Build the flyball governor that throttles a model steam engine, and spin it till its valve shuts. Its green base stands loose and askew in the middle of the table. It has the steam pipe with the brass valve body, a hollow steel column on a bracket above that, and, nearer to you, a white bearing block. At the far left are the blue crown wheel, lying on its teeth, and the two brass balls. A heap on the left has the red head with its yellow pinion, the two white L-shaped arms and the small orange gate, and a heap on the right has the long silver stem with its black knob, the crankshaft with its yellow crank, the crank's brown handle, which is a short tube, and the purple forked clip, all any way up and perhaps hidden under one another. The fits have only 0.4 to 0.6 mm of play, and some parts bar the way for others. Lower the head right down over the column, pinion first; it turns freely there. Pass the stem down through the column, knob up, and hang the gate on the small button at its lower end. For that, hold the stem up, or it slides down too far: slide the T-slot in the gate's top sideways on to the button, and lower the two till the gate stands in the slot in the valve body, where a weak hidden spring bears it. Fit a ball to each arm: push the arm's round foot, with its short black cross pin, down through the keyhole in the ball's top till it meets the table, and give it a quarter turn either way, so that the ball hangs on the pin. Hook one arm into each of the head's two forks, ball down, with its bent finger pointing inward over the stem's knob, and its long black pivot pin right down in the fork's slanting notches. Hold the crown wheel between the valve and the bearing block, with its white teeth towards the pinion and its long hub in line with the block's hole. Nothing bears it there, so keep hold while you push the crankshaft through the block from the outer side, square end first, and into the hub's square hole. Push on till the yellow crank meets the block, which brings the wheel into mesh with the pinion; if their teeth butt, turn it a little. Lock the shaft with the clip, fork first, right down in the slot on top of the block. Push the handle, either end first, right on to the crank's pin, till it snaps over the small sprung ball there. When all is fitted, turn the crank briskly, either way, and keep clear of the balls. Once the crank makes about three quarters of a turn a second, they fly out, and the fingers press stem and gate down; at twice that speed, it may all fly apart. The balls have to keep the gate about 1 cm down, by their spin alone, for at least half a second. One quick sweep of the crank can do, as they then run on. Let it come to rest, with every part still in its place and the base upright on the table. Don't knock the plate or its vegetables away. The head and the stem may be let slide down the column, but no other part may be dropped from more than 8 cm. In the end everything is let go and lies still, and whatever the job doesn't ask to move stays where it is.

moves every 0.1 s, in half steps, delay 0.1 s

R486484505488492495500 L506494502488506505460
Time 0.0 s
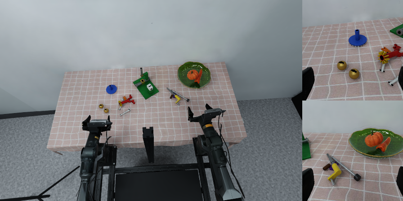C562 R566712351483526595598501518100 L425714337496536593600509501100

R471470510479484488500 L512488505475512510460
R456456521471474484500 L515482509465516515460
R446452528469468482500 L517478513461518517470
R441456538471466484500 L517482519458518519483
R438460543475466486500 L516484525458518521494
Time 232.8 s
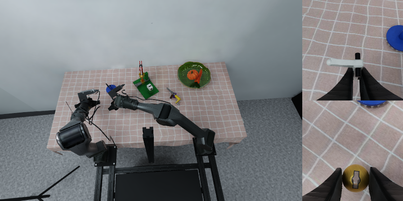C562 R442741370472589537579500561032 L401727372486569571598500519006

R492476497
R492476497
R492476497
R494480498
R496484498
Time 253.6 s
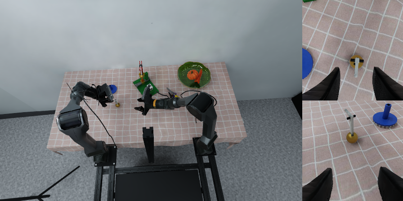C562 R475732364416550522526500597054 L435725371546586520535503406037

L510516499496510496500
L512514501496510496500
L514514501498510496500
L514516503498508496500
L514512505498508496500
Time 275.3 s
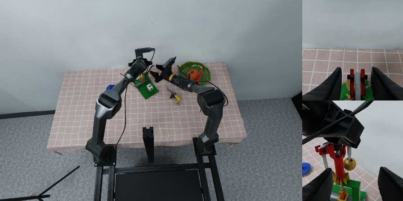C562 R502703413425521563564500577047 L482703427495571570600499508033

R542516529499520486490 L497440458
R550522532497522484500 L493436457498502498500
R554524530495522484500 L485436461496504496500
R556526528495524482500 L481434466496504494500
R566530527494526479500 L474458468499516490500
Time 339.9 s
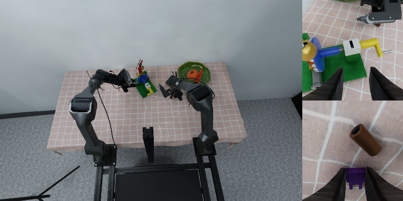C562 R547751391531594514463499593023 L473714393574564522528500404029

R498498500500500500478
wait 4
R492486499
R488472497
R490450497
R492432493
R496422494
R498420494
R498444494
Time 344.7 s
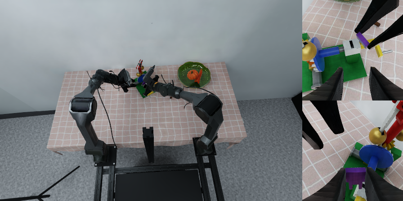C562 R487715394443558559560480577023 L473714393574564522528500404029

R508482523507536543490
R516488523507538541490
R528502524509540539490
R534512525510538533490
R531516520506530525490
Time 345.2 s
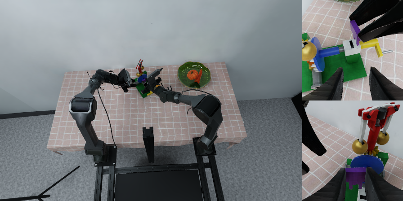C562 R489712397446541573579494561023 L473714393574564522528500404029

R521522514505518514490
R512524507503510508490
R508526505504506504490
R506526502
R504524502
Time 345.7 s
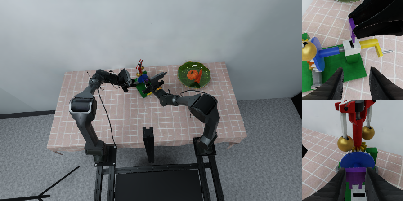C562 R492716399451536580585501552023 L473714393574564522528500404029

R504524502504504502490
R504522502
R504516502
R504512502
R502508500
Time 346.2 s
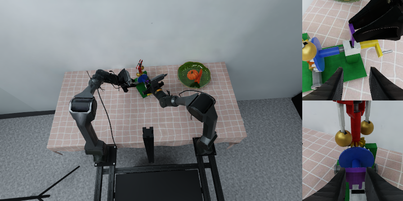C562 R492718399452535580586501551023 L473714393574564522528500404029

R502508500
R502508500
R502508500
R502506500
hold
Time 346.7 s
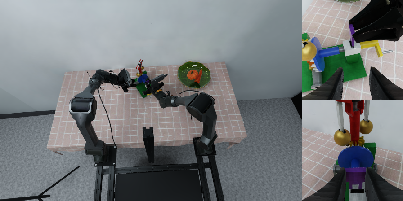C562 R493719399452534581586501550023 L473714393574564522528500404029

hold
hold
hold
R504500502
R508502505
R506502504
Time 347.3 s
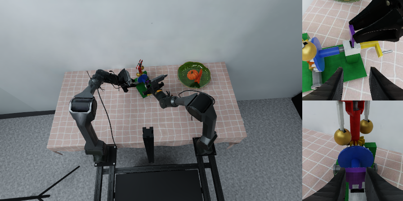C562 R492720399452534581586500551023 L473714393574564522528500404029

R504500504
R506500504
R506500504
R506500504
R506500504
R506500504
R506500504
hold
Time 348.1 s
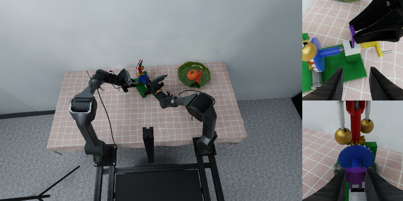C562 R493720399452534581586501551023 L473714393574564522528500404029

hold
hold
hold
R500500500500500500506
R500500500
R500502500
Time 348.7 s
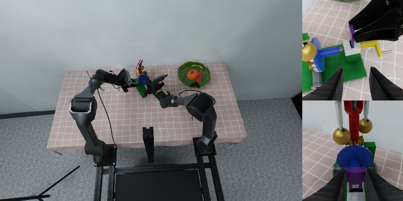C562 R493720399452534581586500551023 L473714393574564522528500404029

hold
R500502500
R498504500
hold
R498504500
hold
R498502498
R498504498
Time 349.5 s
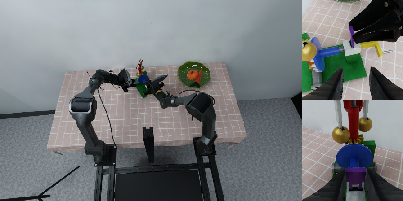C562 R493721400452534581586500551023 L473714393574564522528500404029

R498504498
R498504498
R498504498
R498506498
R498508498
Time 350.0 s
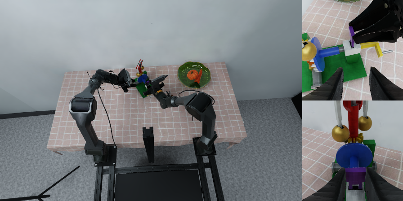C562 R493721399452534581586501551023 L473714393574564522528500404029

R498508498
R498508498
R498506498
R498506498
R498504498
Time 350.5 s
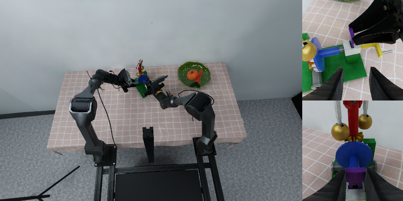C562 R493722400452534581586501551023 L473714393574564522528500404029

R498504498
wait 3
R498506498498500500504
R498512498
R500516498
R500520498
R500520498500498500500
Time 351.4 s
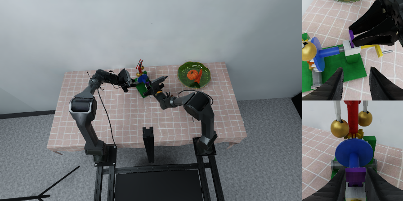C562 R493724400452534581586501551023 L473714393574564522528500404029

R500520498
R500514498
R498510498
R498506496
R498506496
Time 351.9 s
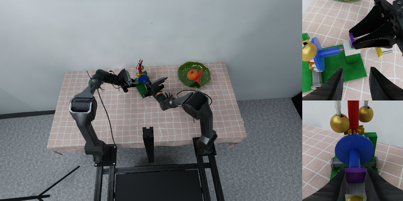C562 R493726400452533581586501551023 L473714393574564522528500404029

R498506498
R500506498
R500504498
R498504498
R498504498
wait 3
R500502500500500500514
R500502498500500498514
R500502500500500500509
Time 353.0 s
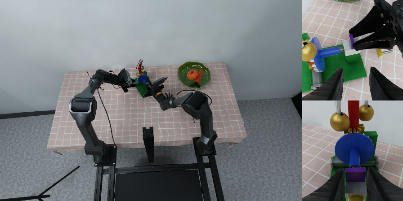C562 R493727399452534581586501551035 L473714393574564522528500404029

R500496502
R500492502
R500492502
R500494502
R500494502
R500494502
R500494502
R500494502
R500494502
R500496502
R500496500
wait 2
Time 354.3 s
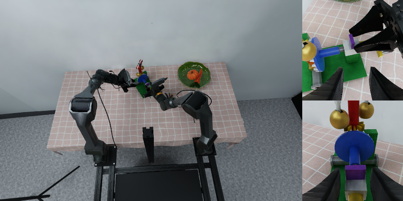C562 R493727399452534581586501551036 L473714393574564522528500404029

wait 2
R512486481
R521472461
R514466443490496505500
R503466434481492511500
R485480437467488514500
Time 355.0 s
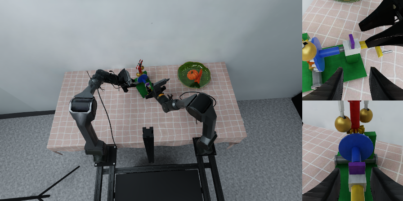C562 R495721392449534579585504553036 L473714393574564522528500404029

R471494440457484515500
R464508443453484510500
R462514445451484508500
R470518450450488504500
R480524450450492500500
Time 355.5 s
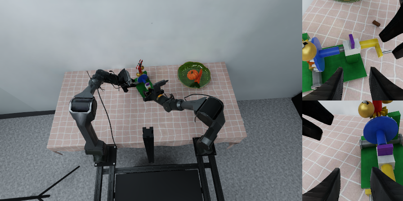C562 R489721381439551561579529555036 L473714393574564522528500404029

R494530453450500494500
R505534458451504490500
R517536465453510486500
R526536470453516484500
R538536477460522479500
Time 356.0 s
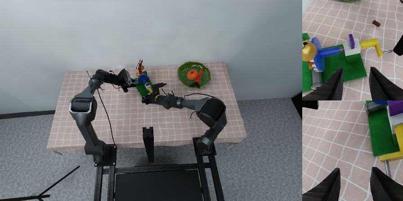C562 R489727373443569544581540542036 L473714393574564522528500404029

R549534486464528475500
R560528499470534472500
R566524501476534470500
R572520508480538470500
R575520512484540471500
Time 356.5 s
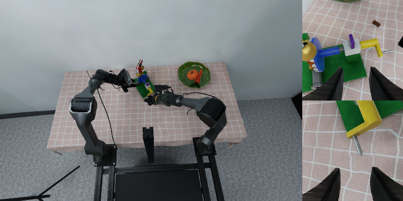C562 R500733371465586537594532513036 L473714393574564522528500404029

R579514518490544471500
R581512520492546469500
R582510524496546470500
R584510527500546470500
R584510527504546470500
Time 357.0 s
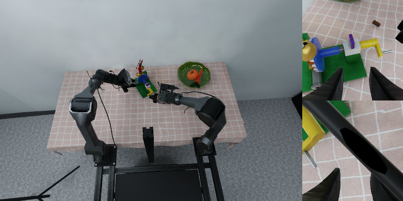C562 R513734374491591540597516485036 L473714393574564522528500404029

R586512527506548470500
R582516528508544473500
R572520528510538477500
R560518525508530481500
R545514517505522484500
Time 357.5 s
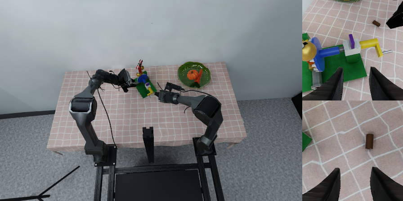C562 R525736380513588545592507460036 L473714393574564522528500404029

R537518513503514486500
R529520512501508488500
R527520512499506490500
R523522510499506492500
R521522508498504494500
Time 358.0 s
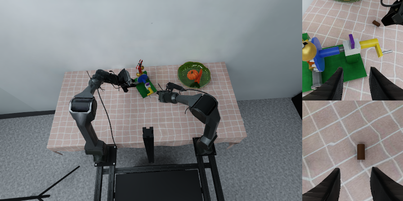C562 R529739382519587546590503456036 L473714393574564522528500404029

R519522508498504494500
R519522508498504494500
R518518505498504494500
R516514501498502494500
R516510499498502494500
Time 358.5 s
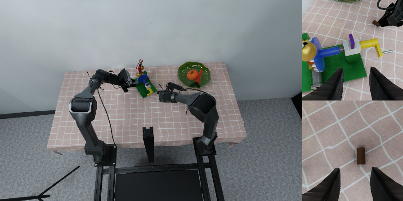C562 R529741384519587546590504456036 L473714393574564522528500404029

R516510497496502494500
R516508499496502494500
R516508499496502494500
R514506497498502494500
R510504497
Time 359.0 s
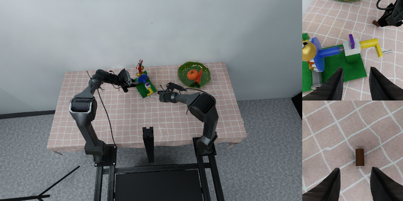C562 R530742384520587546589503455036 L473714393574564522528500404029

R508502497
R506500498
hold
hold
hold
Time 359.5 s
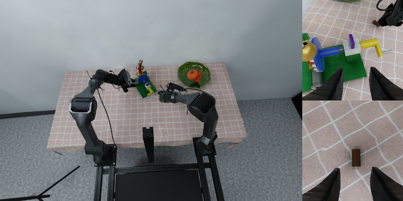C562 R531742383522586545589501455036 L473714393574564522528500404029

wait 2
R502514506
R505526510
R507532515
R505530514
R499518512
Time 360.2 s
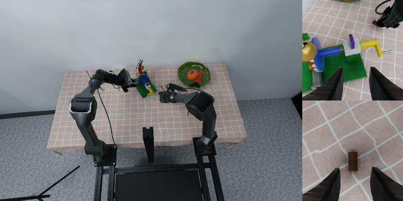C562 R533746385524586545589499455036 L473714393574564522528500404029

R497514510
R497514510
R497516512
R499518512
R499518512
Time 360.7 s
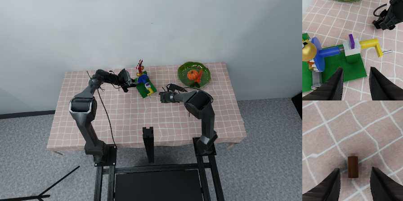C562 R534750386524586545589499455036 L473714393574564522528500404029

R497512510
R496508506
R494504504
R494502504
R494502504
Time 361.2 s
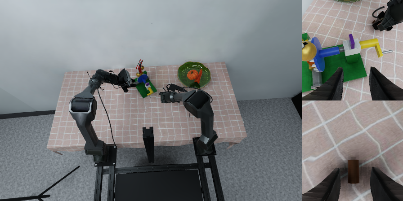C562 R534751387524586545589499455036 L473714393574564522528500404029

R494502504
R496500502
hold
hold
hold
